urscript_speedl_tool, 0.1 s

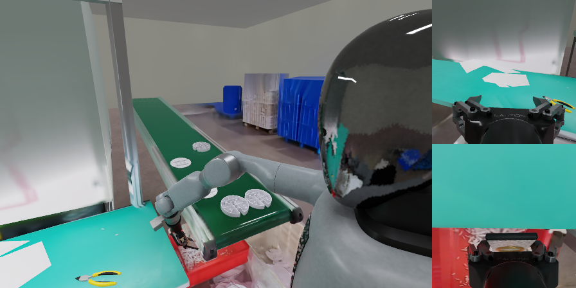R -166 784 869, 11 94 32, -57 -21 80, 77. L -374 481 213, -72 26 64, 66 -1 75, 101. Camera 860, 0 31 95, 100 0 0

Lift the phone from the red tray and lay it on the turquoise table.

speedl(in_tool([-0.011, -0.002, -0.068, 0.00, 0.00, 0.00]), a=5) # right
rq_move(118) # right
speedl(in_tool([0.000, 0.000, 0.000, 0.00, 0.00, 0.00]), a=5) # left
rq_move(0) # left
